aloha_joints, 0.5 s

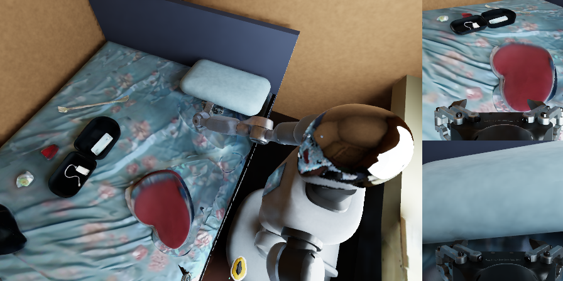R joints -21 74 14 29 63 23 65, 547 -599 21, 8 -83 -55, -99 1 -15, 103. L joints 100 -61 -75 -121 -15 36 57, 337 369 240, 68 -37 -64, -48 -88 0, 103. Camera 182 307 1266, 20 -45 -87, -92 -40 0
[1.739, -1.062, -1.310, -2.120, -0.259, 0.622, 0.995, 1.00, -0.372, 1.288, 0.250, 0.512, 1.099, 0.401, 1.134, 1.00]

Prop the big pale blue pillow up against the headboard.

[1.739, -1.062, -1.310, -2.120, -0.259, 0.622, 0.995, 1.00, -0.412, 1.233, 0.191, 0.735, 1.004, 0.352, 1.339, 1.00]
